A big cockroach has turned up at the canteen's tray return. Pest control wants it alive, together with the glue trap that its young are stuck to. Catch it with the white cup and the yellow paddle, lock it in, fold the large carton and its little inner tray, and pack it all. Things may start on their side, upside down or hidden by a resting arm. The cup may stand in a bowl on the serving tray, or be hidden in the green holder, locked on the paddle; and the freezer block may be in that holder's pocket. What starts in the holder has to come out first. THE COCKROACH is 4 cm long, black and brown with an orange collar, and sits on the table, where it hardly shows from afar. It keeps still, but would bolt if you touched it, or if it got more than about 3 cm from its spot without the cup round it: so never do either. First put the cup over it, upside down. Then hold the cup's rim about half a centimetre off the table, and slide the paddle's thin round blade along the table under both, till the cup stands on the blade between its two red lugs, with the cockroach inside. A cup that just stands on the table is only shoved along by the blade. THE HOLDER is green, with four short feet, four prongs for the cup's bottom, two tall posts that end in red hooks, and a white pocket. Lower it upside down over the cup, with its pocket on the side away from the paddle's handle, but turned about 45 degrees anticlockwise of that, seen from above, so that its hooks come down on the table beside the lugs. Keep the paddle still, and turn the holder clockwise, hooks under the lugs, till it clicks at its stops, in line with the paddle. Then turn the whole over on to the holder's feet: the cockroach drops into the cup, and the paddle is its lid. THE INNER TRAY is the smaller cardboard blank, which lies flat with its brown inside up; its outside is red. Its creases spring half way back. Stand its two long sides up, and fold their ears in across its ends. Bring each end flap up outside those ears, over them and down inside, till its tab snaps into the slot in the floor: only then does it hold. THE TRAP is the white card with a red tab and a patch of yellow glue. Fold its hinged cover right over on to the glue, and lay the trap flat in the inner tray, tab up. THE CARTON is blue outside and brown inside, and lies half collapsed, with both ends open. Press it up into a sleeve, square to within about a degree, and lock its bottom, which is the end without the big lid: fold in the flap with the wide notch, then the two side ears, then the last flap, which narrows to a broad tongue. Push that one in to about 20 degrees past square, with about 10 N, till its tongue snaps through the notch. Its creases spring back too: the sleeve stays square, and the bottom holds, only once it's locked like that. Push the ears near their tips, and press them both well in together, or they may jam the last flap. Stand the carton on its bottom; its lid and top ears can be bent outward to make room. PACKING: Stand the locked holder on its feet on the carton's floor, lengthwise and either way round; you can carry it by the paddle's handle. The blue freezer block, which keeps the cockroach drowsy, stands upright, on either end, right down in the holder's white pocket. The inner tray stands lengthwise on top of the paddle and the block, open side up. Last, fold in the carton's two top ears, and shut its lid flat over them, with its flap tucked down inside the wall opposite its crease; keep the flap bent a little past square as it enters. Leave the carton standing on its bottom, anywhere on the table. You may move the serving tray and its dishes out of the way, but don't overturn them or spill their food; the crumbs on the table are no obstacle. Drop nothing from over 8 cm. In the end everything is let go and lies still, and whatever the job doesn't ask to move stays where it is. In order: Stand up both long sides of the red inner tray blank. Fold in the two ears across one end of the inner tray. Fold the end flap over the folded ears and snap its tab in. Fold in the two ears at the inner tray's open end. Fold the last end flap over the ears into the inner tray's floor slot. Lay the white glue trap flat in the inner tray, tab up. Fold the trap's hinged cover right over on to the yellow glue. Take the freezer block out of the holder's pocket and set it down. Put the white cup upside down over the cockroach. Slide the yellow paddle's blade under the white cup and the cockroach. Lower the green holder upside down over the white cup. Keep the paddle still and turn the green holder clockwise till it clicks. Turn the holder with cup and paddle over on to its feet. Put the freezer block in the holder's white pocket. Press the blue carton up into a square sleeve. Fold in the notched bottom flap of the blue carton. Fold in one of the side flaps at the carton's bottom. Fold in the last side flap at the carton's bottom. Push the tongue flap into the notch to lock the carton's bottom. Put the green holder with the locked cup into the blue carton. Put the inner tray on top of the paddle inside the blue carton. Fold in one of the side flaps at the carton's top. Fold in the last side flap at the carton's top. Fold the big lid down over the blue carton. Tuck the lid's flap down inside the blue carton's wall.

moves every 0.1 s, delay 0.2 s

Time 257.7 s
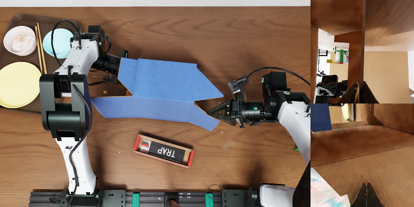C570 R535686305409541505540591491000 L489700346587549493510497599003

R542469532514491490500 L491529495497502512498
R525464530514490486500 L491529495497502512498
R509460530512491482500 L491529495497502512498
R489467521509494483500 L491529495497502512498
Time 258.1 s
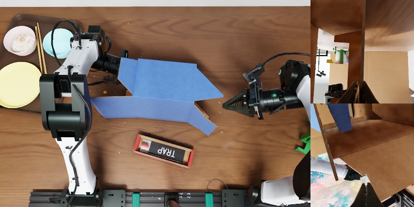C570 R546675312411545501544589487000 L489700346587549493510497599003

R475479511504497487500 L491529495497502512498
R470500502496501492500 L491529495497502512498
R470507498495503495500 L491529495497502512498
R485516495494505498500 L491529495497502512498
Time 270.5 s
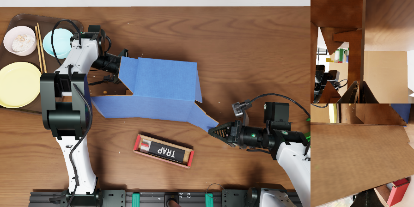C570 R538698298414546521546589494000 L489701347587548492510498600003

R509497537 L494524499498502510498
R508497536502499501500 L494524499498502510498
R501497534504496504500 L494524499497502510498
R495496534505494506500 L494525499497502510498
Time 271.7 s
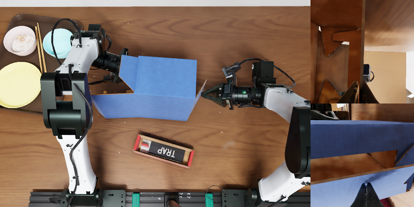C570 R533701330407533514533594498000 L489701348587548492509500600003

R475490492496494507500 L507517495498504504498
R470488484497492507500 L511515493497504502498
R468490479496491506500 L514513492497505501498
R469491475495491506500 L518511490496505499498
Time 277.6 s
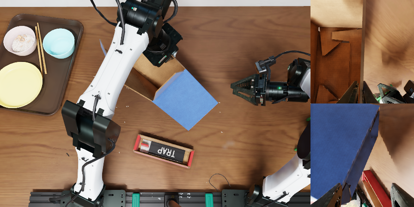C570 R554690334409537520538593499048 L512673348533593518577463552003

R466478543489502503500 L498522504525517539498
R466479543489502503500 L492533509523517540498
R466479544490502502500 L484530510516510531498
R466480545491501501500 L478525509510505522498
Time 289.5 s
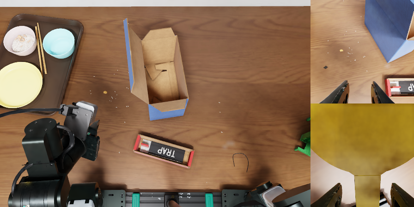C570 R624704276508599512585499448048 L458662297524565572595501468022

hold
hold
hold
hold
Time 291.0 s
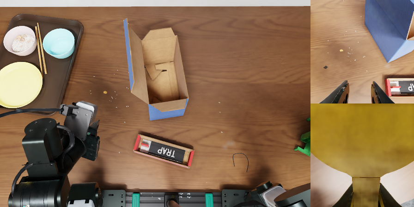C570 R622703275505599510585501447020 L458662297524565572595501468022

R475442525511494491490
R461448531513492492490
R451453532514491493490
R448455531514493495490
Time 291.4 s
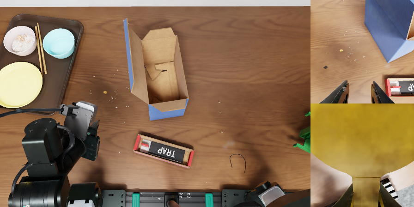C570 R615692278507599512588500452020 L458662297524565572595501468022

R448454531515495496490
R448454531515496497490
R448455531514498498490
R448457530513499499490
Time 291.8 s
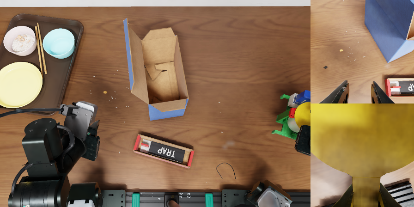C570 R596682287507598521595501467020 L458662297524565572595501468022

R449457529513500500490
R450456528513501500490
R451456528513502499490
R452455528514502499490
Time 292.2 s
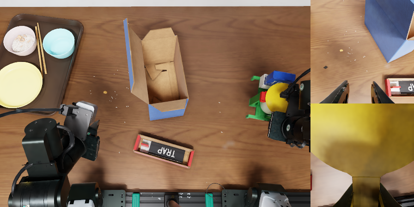C570 R572671297502595530598503483020 L458662297524565572595501468022

R453454529514502499490
R454454530515501499490
R453454531515500499490
R452455530515499499490
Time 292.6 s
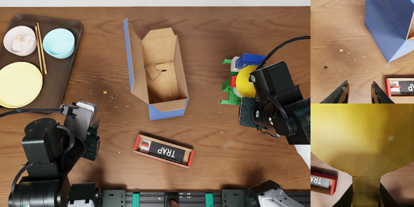C570 R552662305499593536600504492020 L458662297524565572595501468022

R451460531514497499490
R449465532514496499490
R448474533513495498490
R446480533512495497490
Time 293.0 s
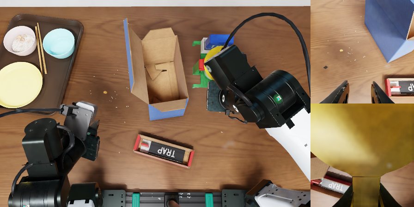C570 R534655312496591541600504500020 L458662297524565572595501468022

R452485529510496497490
R458486525508497497490
R468489516504499498490
R473491511502501500490
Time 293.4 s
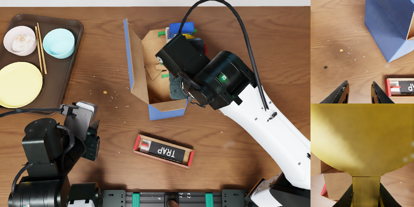C570 R512656321496591542599500511020 L458662297524565572595501468022

R481495507501502501490
R487498505500502501490
R494493503
R497487504505501502490
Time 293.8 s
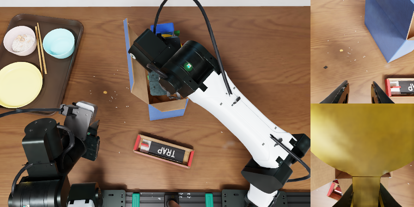C570 R505660322499594535599497512020 L458662297524565572595501468022

R499482505507501503490
R500480505507501503490
R501480505507501503490
R501480505507501503490
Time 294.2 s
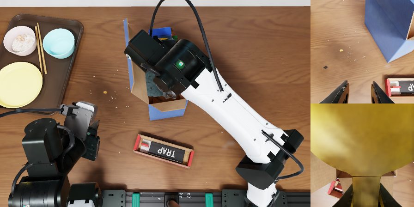C570 R504662322500594533599496511020 L458662297524565572595501468022

R501482505507501502490
R501482505507501502490
R501481505507501502490
R501481505507501502490
R501482505507501502490
R501483505507501502490
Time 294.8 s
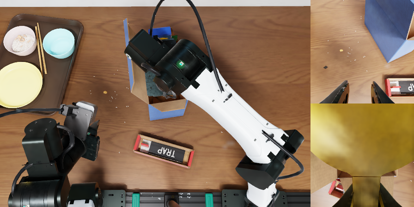C570 R504662322499594533599497511020 L458662297524565572595501468022

R501483505507501502490
R501483505507501502490
R501483505507501502490
R501483505507501502490
R502484505507501502490
R502486504506501501490
R503489503505501501490
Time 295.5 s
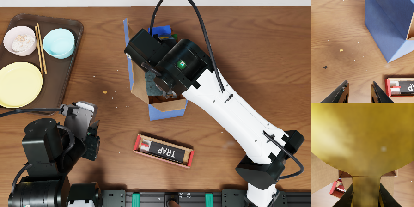C570 R503660322498594535599498511020 L458662297524565572595501468022

R502489503504501501490
R503490502504500501490
R502491502504500501490
R503492501
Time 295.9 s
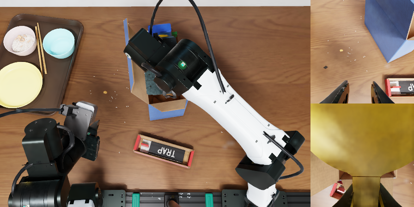C570 R503659323498593537599498511020 L458662297524565572595501468022

R503492501
R503493501
R506495503502501500490
R510497504
R510500505
R509504504501501500490
R510510505498501499490
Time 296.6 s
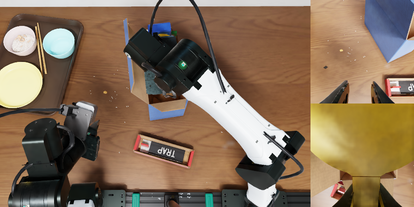C570 R503660323498593537599498511020 L458662297524565572595501468022

R509514507495501499490
R507513509495500500490
R504515510494499500490
R502523511492499499490
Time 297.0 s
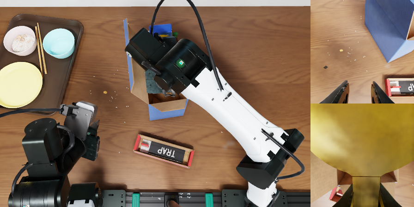C570 R504662325498594535600498509020 L458662297524565572595501468022

R501529512490499498490
R502536511489499498490
R503539509489498498490
R504542507490498499490
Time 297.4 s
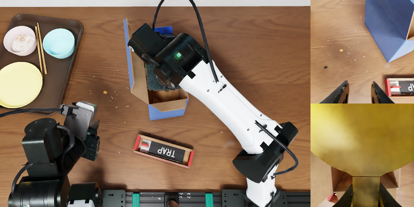C570 R504668328500596529600498509020 L458662297524565572595501468022

R506547505490498498490
R505549503491498498490
R504549500491498497490
R504548499492498498490
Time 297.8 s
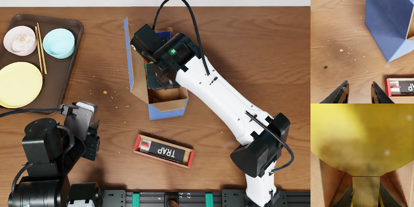C570 R504681331499597523600498509020 L458662297524565572595501468022

R504548499493498498490
R505547499493499498490
R506547498493499498490
R507542496493499498490
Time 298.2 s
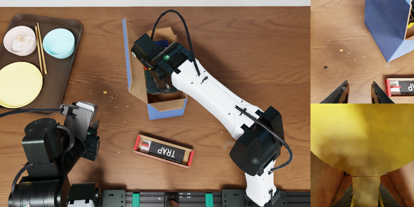C570 R503693332500598520599498510020 L458662297524565572595501468022

R509537494493499498490
R510532493493499497490
R509531493493499498490
R509525494494499498490
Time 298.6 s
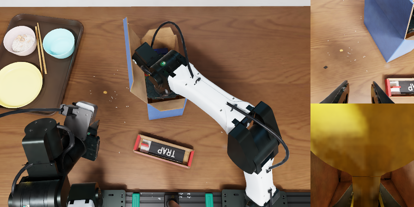C570 R503702331501598518599497510020 L458662297524565572595501468022

R509519494494499498490
R506512497496499499490
R504505501498499500490
R504505501
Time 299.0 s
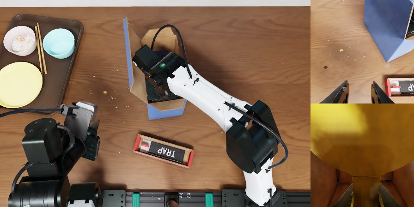C570 R503703331501598518599497510020 L458662297524565572595501468022

R503506501
R503506501
R503506501
R503506501
R503506501
R503506501
R503506501
R503506500
R502505500
R502505499
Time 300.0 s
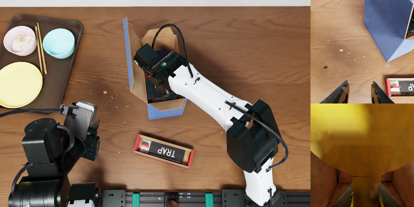C570 R503704332500599517599498511020 L458662297524565572595501468022

R502505499
R502505499
R502505499
R502505499
R502505499
R502505499
R502505499
R502505499
R502505499
R502505499
R502504499
R502504499
R500506499498500500514
R499507498498500499513
R498496497497500500511
R497478495
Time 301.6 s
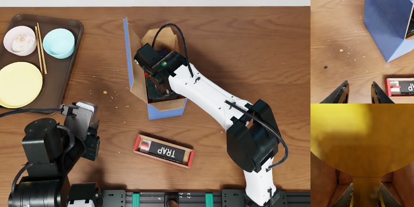C570 R503705332500599517599498511026 L458662297524565572595501468022

R495455497500499503500
R492442501502499505500
R495437501502499505500
R498436501503499506500
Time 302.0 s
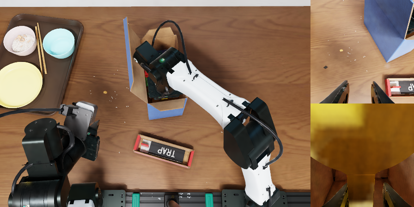C570 R504699332503599514599496511032 L458662297524565572595501468022

R512437499504499508500
R526437495506498509500
R523437477508487511500
R513432458511475513500
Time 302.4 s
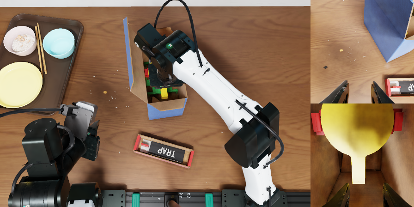C570 R508685334502599515599497510032 L458662297524565572595501468022

R500445440510462512500
R493463430506455509500
R488478424503450506500
R488483423503448506500
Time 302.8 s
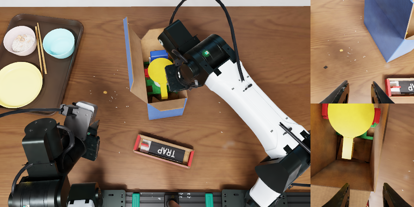C570 R514670325490596525595502530032 L458662297524565572595501468022

R489483423504447507500
R490481422504447507500
R492494427504450507500
R495509432504453506500
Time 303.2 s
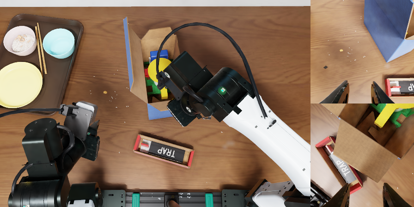C570 R512668305477596519570502571032 L458662297524565572595501468022

R498532449502466505500
R499546465500477504500
R501556476498487503500
R502558479497491503500
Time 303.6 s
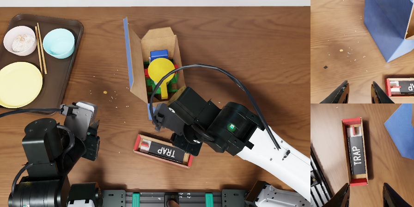C570 R511679289468594513535499594032 L458662297524565572595501468022

R502558479496493503500
R501558480496495503500
R498538486498496503500
R496521490498496502500
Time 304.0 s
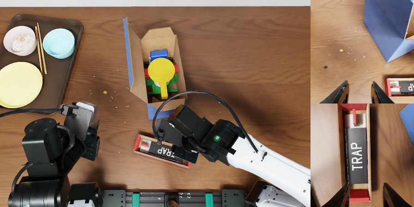C570 R512702288467593513532498595032 L458662297524565572595501468022

R494504492499496503500
R495498491499496502500
R497497489498497502500
R497496489498497502500
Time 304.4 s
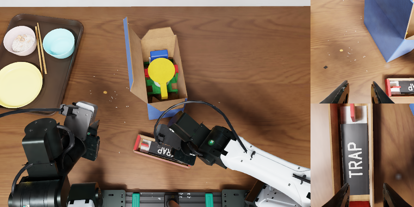C570 R512709288467593513531498595032 L458662297524565572595501468022

R497496489498497502500
R497496489498497502500
R497496489498497502500
R497496489498497502500
R497496491498497502500
R498496493499498502500
R499496494
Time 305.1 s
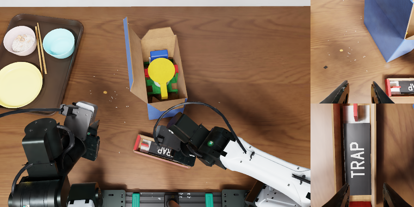C570 R511709287467594512530498595032 L458662297524565572595501468022

R499496495
R499495496
R499495496
R499495496
